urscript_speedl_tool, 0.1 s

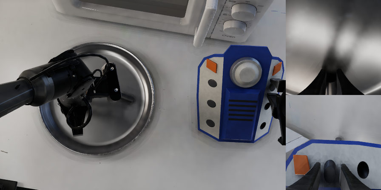R 261 779 188, -17 81 56, -9 55 -83, 24. L -150 877 180, -15 99 -3, 15 -1 -99, 12. Camera 893, 0 98 22, 100 0 0

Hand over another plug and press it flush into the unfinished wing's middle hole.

speedl(in_tool([-0.013, 0.000, -0.025, 0.00, 0.00, 0.00]), a=5) # right
rq_move(194) # right
speedl(in_tool([0.000, 0.000, 0.000, 0.00, 0.00, 0.00]), a=5) # left
rq_move(236) # left
